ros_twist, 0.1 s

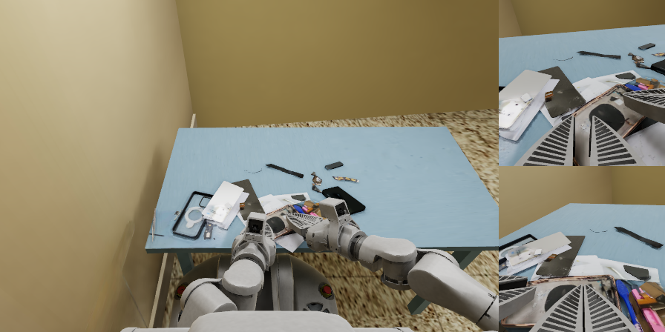R 485 -98 36, 68 54 -49, 55 -82 -15, 0. L 450 -14 40, 81 -14 -57, -19 -98 -2, 20. Camera -58 16 795, 70 0 -71, 0 -100 0

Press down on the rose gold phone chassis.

right_twist: {linear: {x: 0.003, y: 0.004, z: -0.008}, angular: {x: 0.00, y: 0.00, z: 0.00}}
right_gripper: {position: 0.000}
left_twist: {linear: {x: 0.011, y: 0.000, z: -0.007}, angular: {x: 0.00, y: 0.00, z: 0.00}}
left_gripper: {position: 0.020}
